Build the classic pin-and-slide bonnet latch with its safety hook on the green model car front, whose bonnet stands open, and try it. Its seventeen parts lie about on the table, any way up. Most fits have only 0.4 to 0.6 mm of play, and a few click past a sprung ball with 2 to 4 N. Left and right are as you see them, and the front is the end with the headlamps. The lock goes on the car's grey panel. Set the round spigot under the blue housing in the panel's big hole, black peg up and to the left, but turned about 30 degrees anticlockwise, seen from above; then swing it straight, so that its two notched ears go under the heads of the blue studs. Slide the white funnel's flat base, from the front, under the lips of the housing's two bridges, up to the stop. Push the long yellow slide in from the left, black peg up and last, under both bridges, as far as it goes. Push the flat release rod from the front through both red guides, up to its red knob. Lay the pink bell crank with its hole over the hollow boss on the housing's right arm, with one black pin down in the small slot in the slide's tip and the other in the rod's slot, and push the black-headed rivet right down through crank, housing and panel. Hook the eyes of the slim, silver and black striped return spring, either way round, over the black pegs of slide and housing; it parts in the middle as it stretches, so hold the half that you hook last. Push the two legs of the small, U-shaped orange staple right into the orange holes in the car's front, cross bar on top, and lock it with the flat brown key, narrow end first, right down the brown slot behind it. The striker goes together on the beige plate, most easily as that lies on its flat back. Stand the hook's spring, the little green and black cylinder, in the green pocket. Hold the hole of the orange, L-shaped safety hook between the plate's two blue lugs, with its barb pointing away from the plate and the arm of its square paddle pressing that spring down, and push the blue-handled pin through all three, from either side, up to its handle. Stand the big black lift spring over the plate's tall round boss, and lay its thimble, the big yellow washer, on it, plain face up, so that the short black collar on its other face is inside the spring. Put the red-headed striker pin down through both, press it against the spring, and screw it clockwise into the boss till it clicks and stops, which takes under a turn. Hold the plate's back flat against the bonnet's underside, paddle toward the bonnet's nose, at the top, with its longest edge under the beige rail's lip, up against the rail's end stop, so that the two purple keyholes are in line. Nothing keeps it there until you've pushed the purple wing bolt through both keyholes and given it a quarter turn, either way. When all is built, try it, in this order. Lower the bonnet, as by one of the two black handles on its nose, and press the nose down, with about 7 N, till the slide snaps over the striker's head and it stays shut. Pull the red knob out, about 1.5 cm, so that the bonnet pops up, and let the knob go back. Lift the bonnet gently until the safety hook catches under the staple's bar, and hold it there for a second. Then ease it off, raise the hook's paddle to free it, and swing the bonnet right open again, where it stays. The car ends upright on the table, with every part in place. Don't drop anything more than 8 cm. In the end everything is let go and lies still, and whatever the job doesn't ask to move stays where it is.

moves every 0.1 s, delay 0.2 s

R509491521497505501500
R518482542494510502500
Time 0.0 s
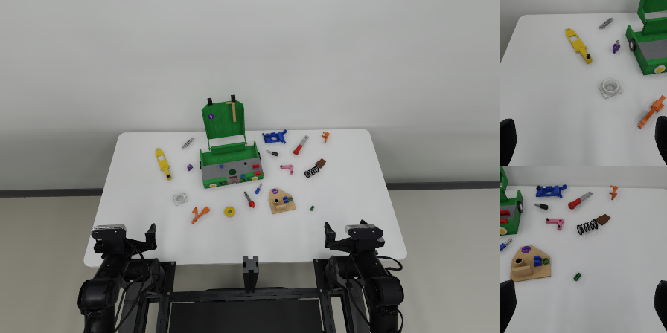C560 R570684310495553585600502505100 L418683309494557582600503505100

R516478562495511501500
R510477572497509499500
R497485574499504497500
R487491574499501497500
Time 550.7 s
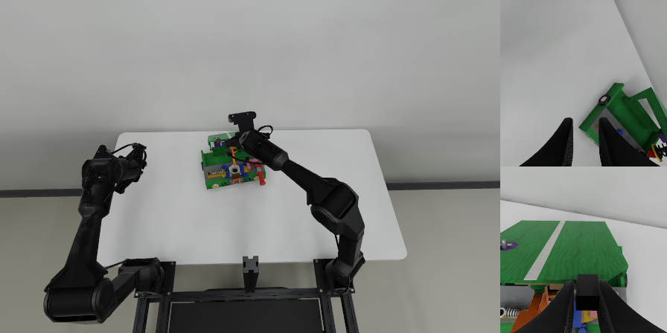C560 R496683387486576563598501520016 L418671353497584554547454575016

R507543457480501496490
R506541461481501496490
R506543463481501495490
R506546464481501495490
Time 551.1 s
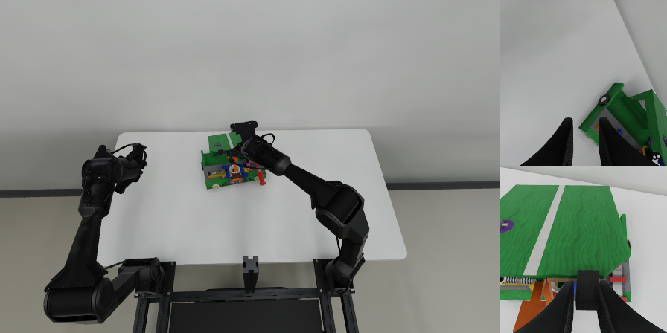C560 R498689378487583554598502520016 L418671353497584554547454575016

R506551464480502495490
R506553466480502495490
R505548472483502495490
R504544477485501496490
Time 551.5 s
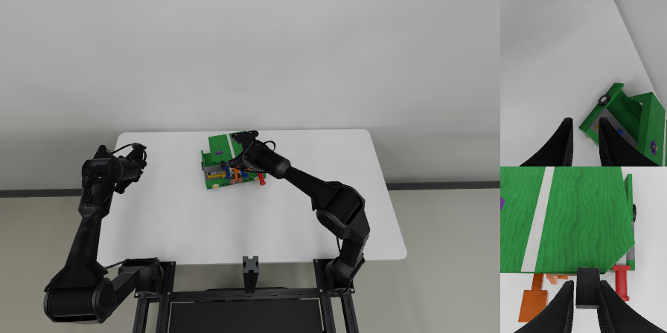C560 R499697371489590543598502520016 L418671353497584554547454575016

R502539480487501497490
R502537483488501497490
R502537484488501497490
R501537485489501498490
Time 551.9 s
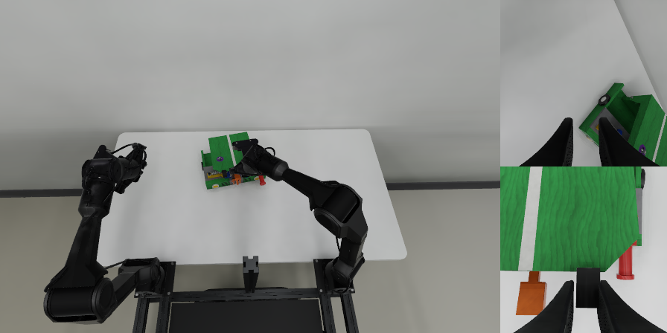C560 R500705366492594533598501520016 L418671353497584554547454575016

R501534488490501498490
R501534488490501498490
R501535489491501498490
R501536489491501498490
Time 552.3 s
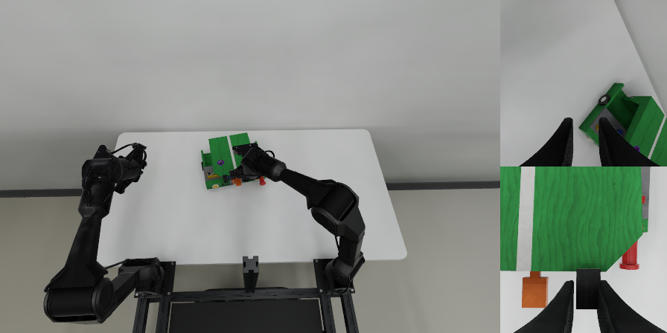C560 R501709363494596527598501520016 L418671353497584554547454575016

R501537489492501498490
R501537489492501499490
R500535490493501499490
R500535491493501499490
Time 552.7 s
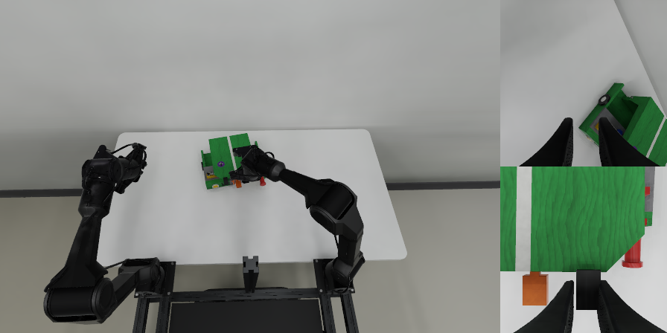C560 R501712362494597524598501519016 L418671353497584554547454575016

R500533492494501499490
R500529493495501499490
R500525495496501499490
R499523495496501500490
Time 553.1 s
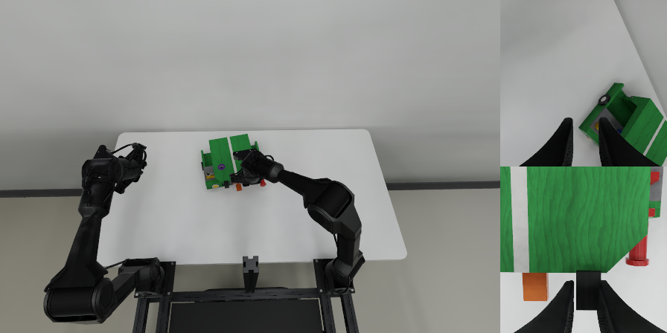C560 R501716361495598521598501519016 L418671353497584554547454575016

R500523495496501500490
R499522495496501500490
R499522496496501499490
R499521496496501499490
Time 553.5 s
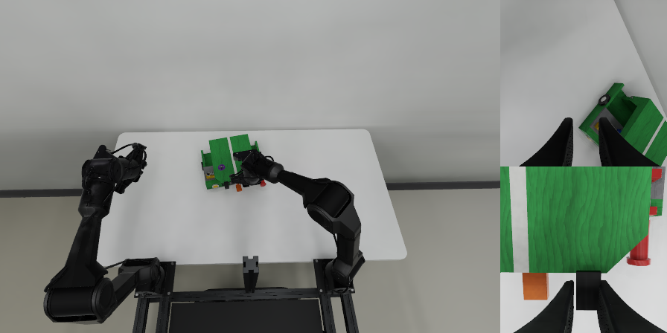C560 R501717360495598521598501519016 L418671353497584554547454575016

R499520496496501500490
R499520496497501500490
R499519496497501500490
R499519496497501500490
R499519496497501500490
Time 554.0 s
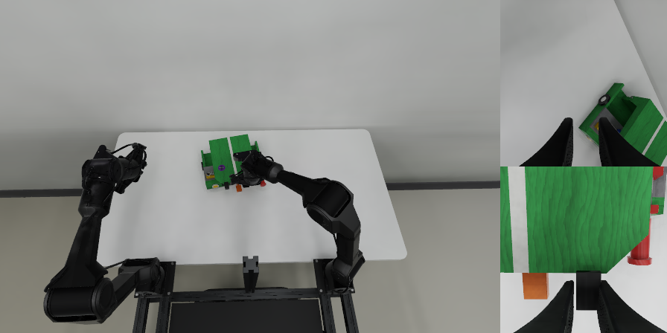C560 R501718360495598520598501519016 L418671353497584554547454575016

R499518496497501500490
R499518497497501500490
R499518497497501500490
R499518497497501500490
R499518497497501500490
R499517497497501500490
R499517497497501500490
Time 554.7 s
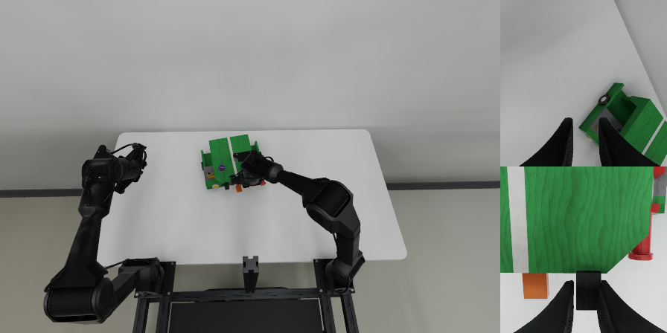C560 R501718360495598520598501519016 L418671353497584554547454575016

R499517497497501500490
R499517497497501500490
R499517497
R499517497
R499517497
R499517497
R499517497
R500511498
R500505499
R500499501
R501495502
R501496501
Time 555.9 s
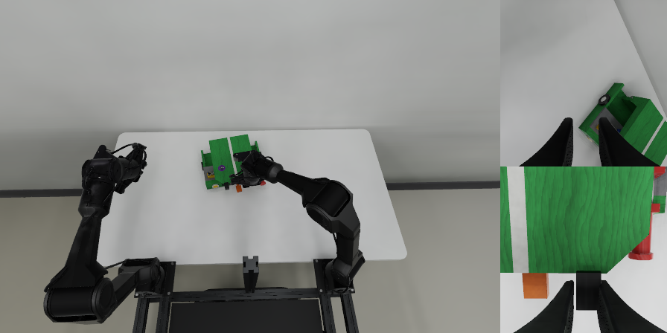C560 R501718360496598519598501519016 L418671353497584554547454575016

hold
hold
hold
hold
